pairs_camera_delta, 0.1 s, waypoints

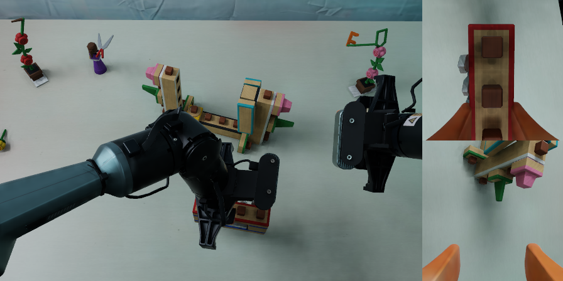R 215 -13 575, -31 -6 95, 9 -100 -3, 53. L 29 113 597, 26 50 82, -19 86 -47, 31. Camera 706, 2 -48 -88

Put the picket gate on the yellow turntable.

R: position x=+0 y=+0 z=+0 rotation rx=+0.5 ry=+0.4 rz=+0.2 grip=+1 | L: position x=+6 y=-29 z=-12 rotation rx=+1.8 ry=-0.3 rz=-4.3 grip=-31
